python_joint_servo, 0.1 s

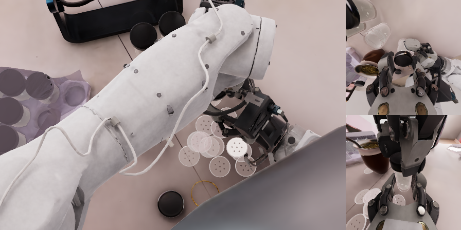R joints -108 -60 60 -91 -73 7 -32, 327 -136 46, 91 41 -7, 41 -91 0, 42. L joints 11 -104 9 -63 4 37 -73, 324 -135 97, -1 0 -100, -64 -77 1, 46. Camera 197 17 978, 13 -8 -99, -49 -87 0
right.servo_j([-1.879, -1.051, 1.054, -1.583, -1.280, 0.127, -0.551])
right.gripper.move(0.042)
left.servo_j([0.188, -1.822, 0.151, -1.092, 0.068, 0.649, -1.270])
left.gripper.move(0.046)

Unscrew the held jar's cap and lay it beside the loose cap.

right.gripper.move(0.026)
left.gripper.move(0.030)
